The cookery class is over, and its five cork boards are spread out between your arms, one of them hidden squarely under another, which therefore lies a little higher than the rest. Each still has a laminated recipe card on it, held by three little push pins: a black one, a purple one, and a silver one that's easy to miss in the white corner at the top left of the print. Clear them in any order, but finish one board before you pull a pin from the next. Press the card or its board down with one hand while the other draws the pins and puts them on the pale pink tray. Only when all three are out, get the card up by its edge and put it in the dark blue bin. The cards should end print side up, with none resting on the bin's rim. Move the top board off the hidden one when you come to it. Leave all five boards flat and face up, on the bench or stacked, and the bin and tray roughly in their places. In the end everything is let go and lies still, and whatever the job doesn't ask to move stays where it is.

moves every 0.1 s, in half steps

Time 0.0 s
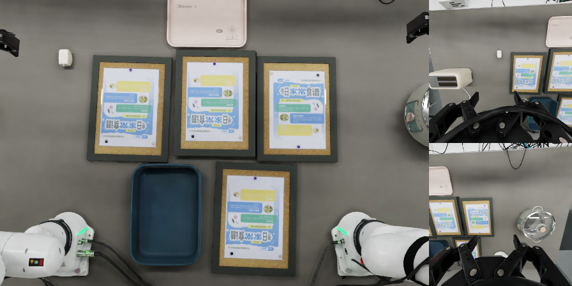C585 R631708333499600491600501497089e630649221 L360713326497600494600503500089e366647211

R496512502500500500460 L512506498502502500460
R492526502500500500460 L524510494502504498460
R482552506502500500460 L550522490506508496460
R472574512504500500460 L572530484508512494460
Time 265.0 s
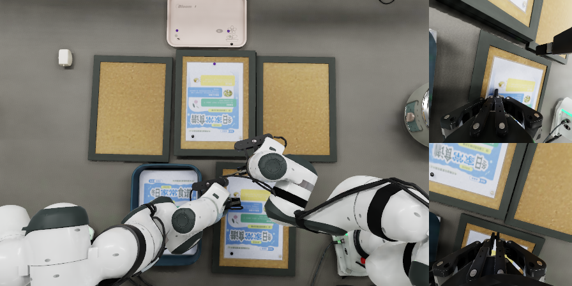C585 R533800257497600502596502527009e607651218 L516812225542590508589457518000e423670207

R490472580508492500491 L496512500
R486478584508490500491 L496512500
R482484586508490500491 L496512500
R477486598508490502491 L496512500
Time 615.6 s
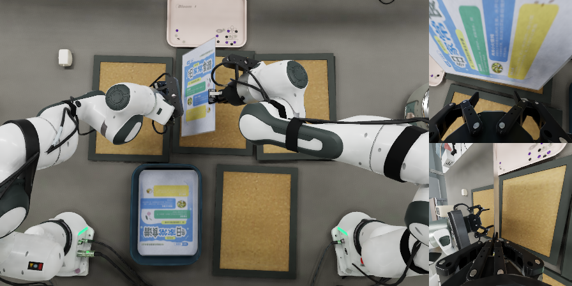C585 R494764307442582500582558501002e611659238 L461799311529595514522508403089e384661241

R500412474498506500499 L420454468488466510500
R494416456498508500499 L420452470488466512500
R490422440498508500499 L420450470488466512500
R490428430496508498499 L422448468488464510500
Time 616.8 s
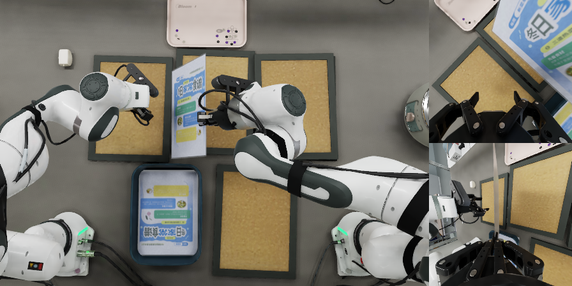C585 R488746286443582499582557502002e612650219 L434786309509599508571499430089e378651223

R508482492498508500499 L414442458488456512500
R506482494498508500499 L424448460488462510500
R506482494498508500499 L434456462490468508500
R506482494500508500499 L442462464492474506500
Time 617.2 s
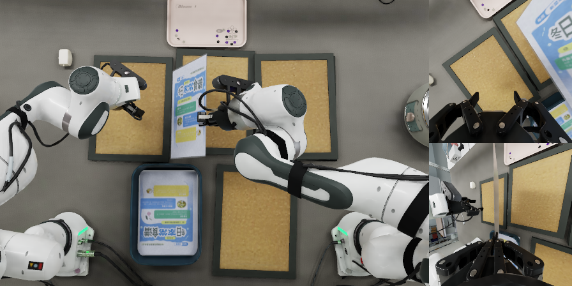C585 R488745286442582500582558499002e612650218 L425781307504600504583499444089e377649218

R508488494 L450468466494478506500
R508494496 L456470466494482504500
R506498500 L460472466494484504500
R502502502 L464472466494488504500
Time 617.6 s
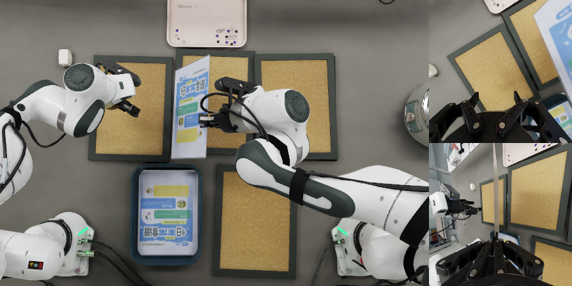C585 R489743285443582502582557498002e612649214 L422780307502600502588499452089e376648216

R500504504 L464472466496488504500
R496504504 L464470468496488504500
R496504502 L466470468496490504500
R494504500 L470472468496492502500
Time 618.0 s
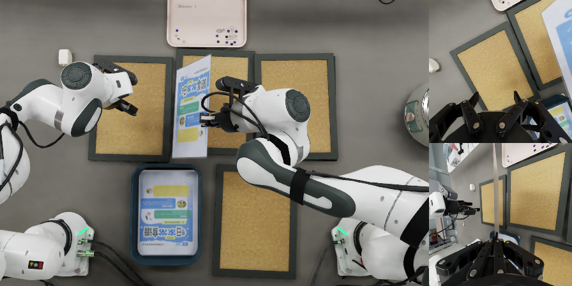C585 R490743285443582502582557498002e612649214 L419779306501600501590500456089e375648215

R494502500 L474474470498494502500
R494502500 L478476470
R494502500 L480478470
R494502502 L480478470
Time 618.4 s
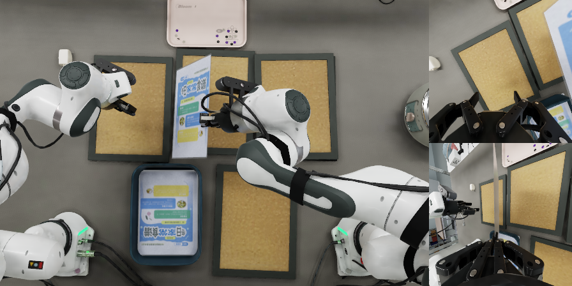C585 R490743285443582502582557498002e612649214 L418779305500600500590500457089e375648214

R494502502 L484478474
R494502502 L492478482
R494502502 L500482490
R494500502 L504488496
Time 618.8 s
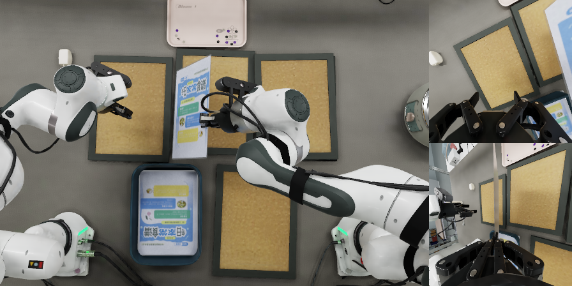C585 R490744285443582501582557497002e612649215 L416776302499600500591501458089e374647210

R494498502 L506496500
R494496504 L504502504
R496496504 L504506506
R498498502 L502506506
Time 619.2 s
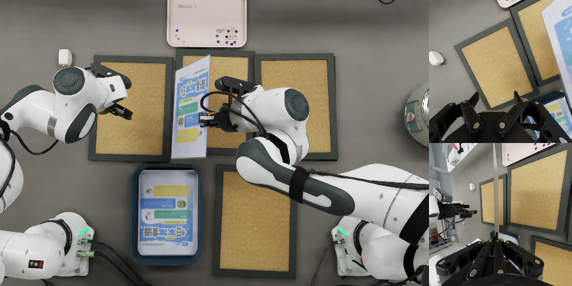C585 R489744285443582501582557497002e612649215 L416775302500600501591501458089e374647208

L504506506
L504506506
L504506504
L504506504
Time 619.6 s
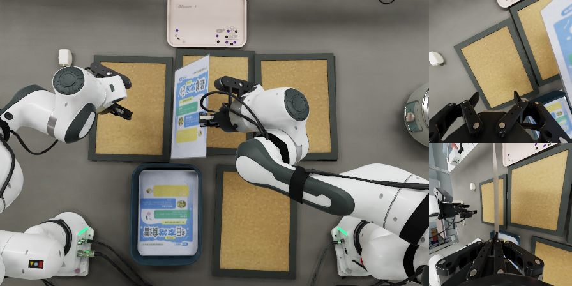C585 R489744285443582501582557498002e612649215 L416776302500600501591501458089e374647208

L504506506
L504504506
L504502506
L504500508
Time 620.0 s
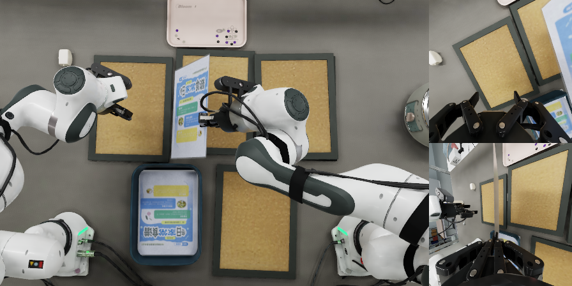C585 R489744285443582501582557498002e612649215 L416776301500600500591500458089e375647209

L504498508
L504498506
L502498504
hold
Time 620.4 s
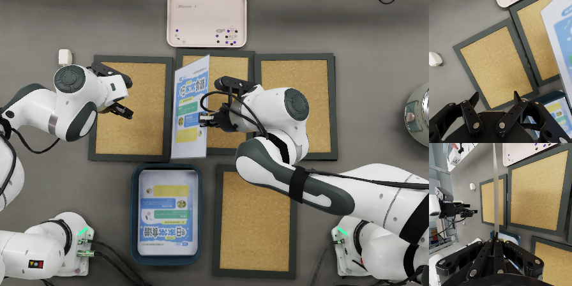C585 R489744285443582501582557498002e612649215 L417776302500600500591500458089e375647210

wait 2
R498502496e500500500
R492504486e498500498
R484510470500500498499e494500496
R476514452498502494499e490500492
R466520432498504492499e486500488
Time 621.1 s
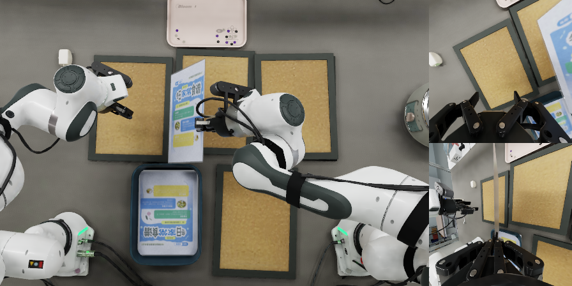C585 R485744281443582500582557499002e611649215 L417776302500600500591500458089e375647210

R460524416500506490499e482500482
R455526404502506490499e480500478
R455526390502506490499e480500474
R453524380502506492499e480500472
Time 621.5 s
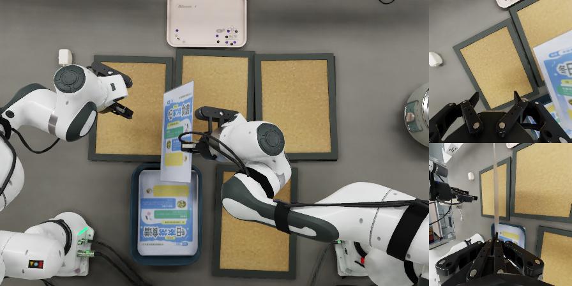C585 R477748264445584500584555499002e608650212 L417776302500600500591500458089e375647210

R455522372502506494499e480500468
R457520366504506496499e482500466
R461518362504504498499e484500464
R465516356e486500464
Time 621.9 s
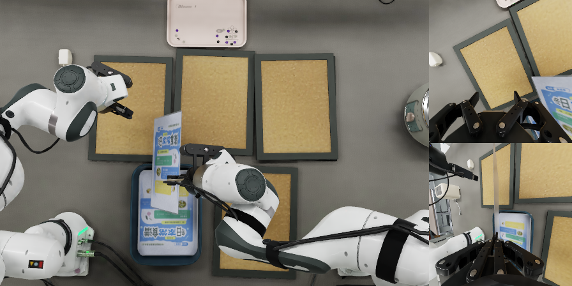C585 R468751241446584501584554499002e604650208 L417776302500600500591500458089e375647210

R469512356502502500499e488500464
R475510362502502502499e492500464
R481506368500502504499e494500466
R489504380500502504499e498498470
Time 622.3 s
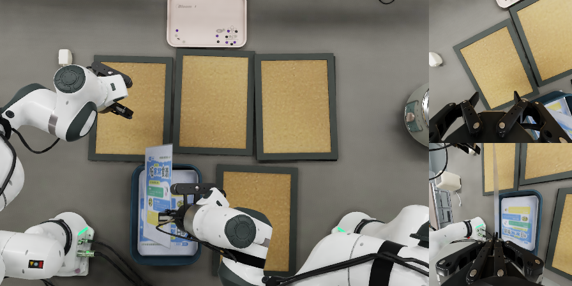C585 R463752217445584500584555501002e602650202 L417776302500600500591500458089e375647210

R495504394500502504499e500498474
R498502414500502504499e502498478
R502500438498502504499e504498484
R504500466e504498490
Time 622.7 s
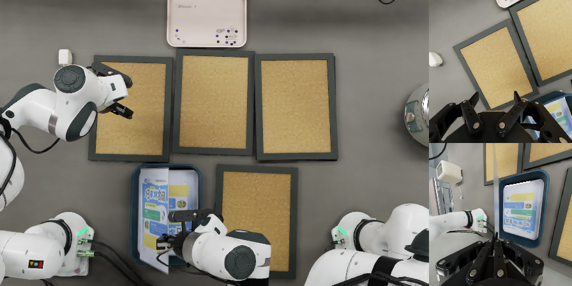C585 R462753201443582499582557502002e601650199 L417776302500600500591500458089e375647210

R506498490e506498496
R506498506
R506498514
R506498514
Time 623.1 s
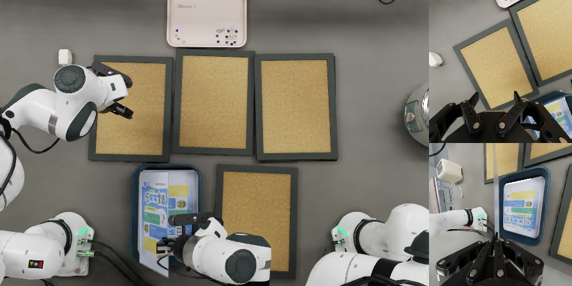C585 R462753200443582498582557502002e601650198 L417776302500600500591500458089e375647210

R506498512
R506498508
R506498502
R506498498
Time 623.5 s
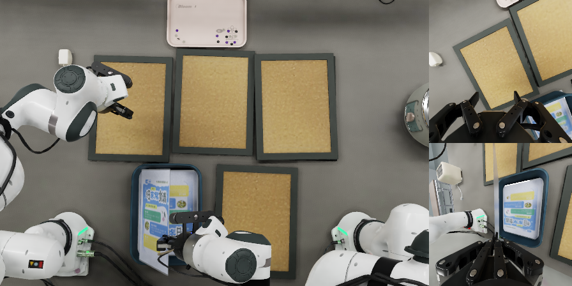C585 R462753201443582500582557500002e601650198 L417776302500600500591500458089e375647210

R504496498
R504496500
R504496502
R504496502
R504496500
R504496500
R504496500
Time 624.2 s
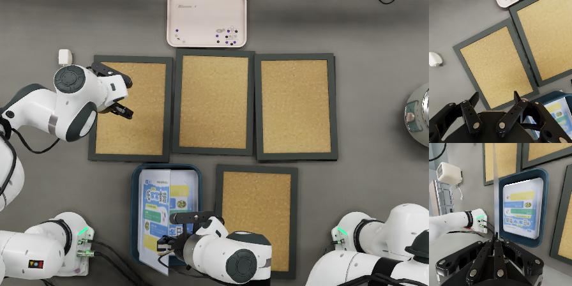C585 R462753201443582500582557500002e602650198 L417776302500600500591500458089e375647210

R504498500
hold
hold
hold
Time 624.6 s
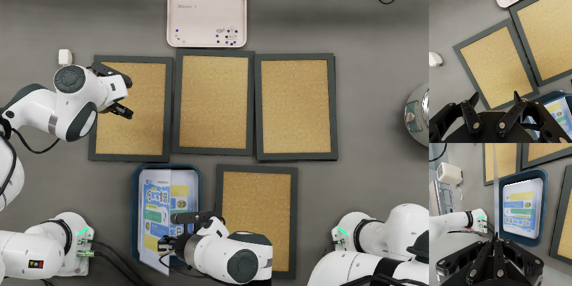C585 R462753201443582500582557500002e602650198 L417776302500600500591500458089e375647210

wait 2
R498512500
R496522500
R494544498
R488562498
R482578496
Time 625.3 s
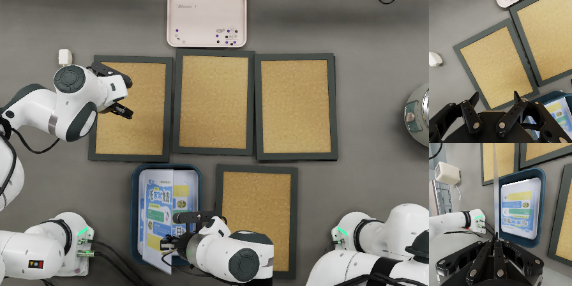C585 R464757201443582500582557500002e601651198 L417776302500600500591500458089e375647210

R476588496
R470584494
R468574492
R466558492
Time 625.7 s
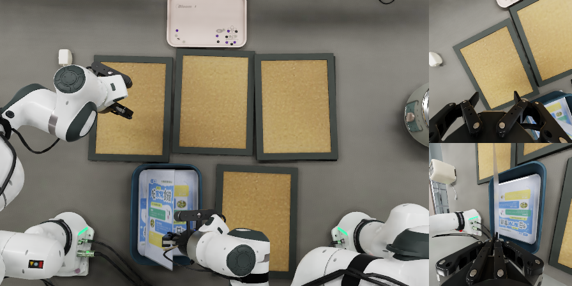C585 R463766201444583500583556500002e595653198 L417776302500600500591500458089e375647210

R464542494
R460532494
R458526494
R458524496
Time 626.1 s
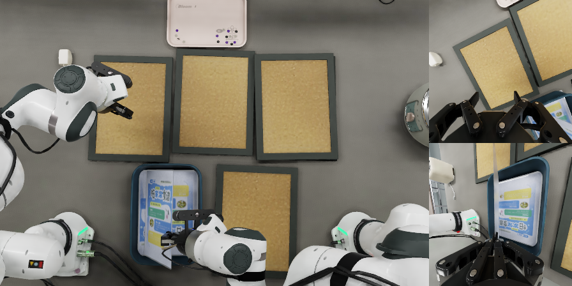C585 R462771201444583500583556500002e591655198 L417776302500600500591500458089e375647210

R460524496
R466522494
R470518494
R472516494500498502539
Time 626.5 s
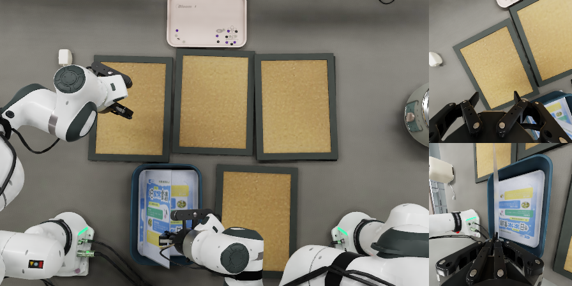C585 R460772201444583500583556500002e589656199 L417776302500600500591500458089e375647210

R474512494500498502539
R474512494500498502538
R476514496500498502525
R478514496500500502511
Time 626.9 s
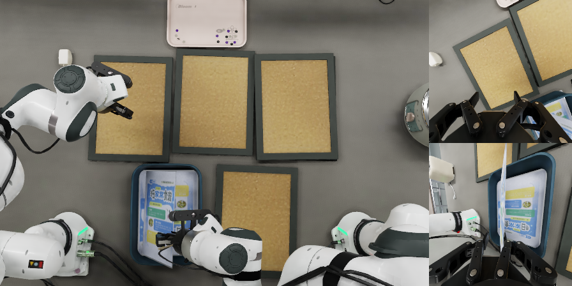C585 R459772201443582500582557500040e588657198 L417776302500600500591500458089e375647210

R482512498
R490508500
R496502502
R502496504
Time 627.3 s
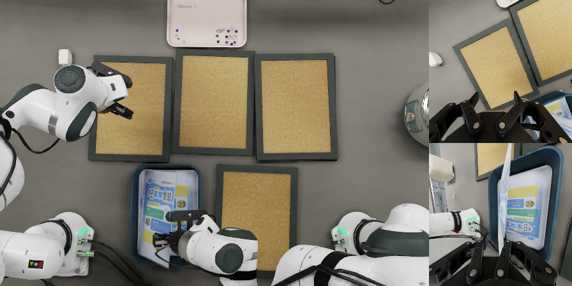C585 R456774200443582500582557501040e585658198 L417776302500600500591500458089e375647210

R504494504
R506494504
R506494502
R512502502
